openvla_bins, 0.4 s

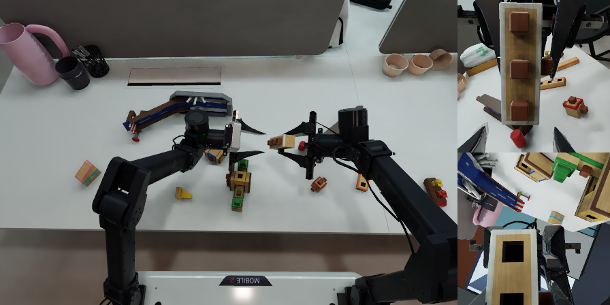R 144 -20 756, -85 -3 53, -8 99 -7, 43. L 89 -27 793, 100 8 -4, -8 99 -7, 49. Camera 865, -4 -46 -89

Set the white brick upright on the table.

128 128 128 128 128 128 0 142 129 128 131 129 126 145
